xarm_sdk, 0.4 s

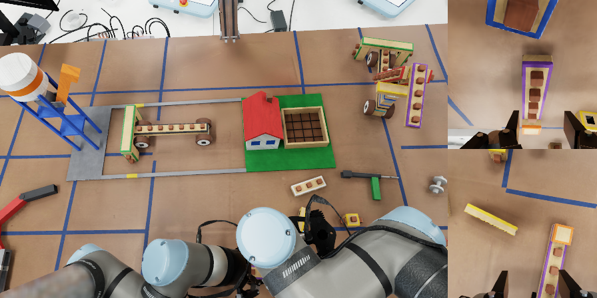R 248 -121 134, 2 -22 -97, -99 -17 2, 51. L 210 -74 60, -3 -61 -79, 100 -4 0, 47. Camera 192 -19 828, 41 5 -91, 0 -100 -5
right.set_servo_cartesian([247.9, -121.2, 133.8, 178.9, -12.8, -80.0])
right.set_gripper_position(494)
left.set_servo_cartesian([209.6, -74.2, 59.6, -179.7, 37.6, 87.7])
left.set_gripper_position(458)

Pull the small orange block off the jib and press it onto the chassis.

right.set_servo_cartesian([227.6, -138.9, 113.1, 179.5, -13.6, -85.6])
right.set_gripper_position(498)
left.set_servo_cartesian([203.5, -81.6, 58.4, -180.2, 37.7, 85.5])
left.set_gripper_position(457)
